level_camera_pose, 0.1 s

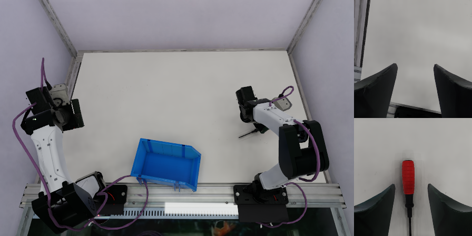R 357 877 457, 75 61 27, 36 -3 -93, 45. L -404 770 411, -13 79 60, 98 0 20, 49. Camera 942, -2 88 48, 100 2 0
R589719364575561527536497407045 L399692353487579560598500520049

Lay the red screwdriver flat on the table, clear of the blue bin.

R592726367575558531538499408044 L399693353487579560598500520048
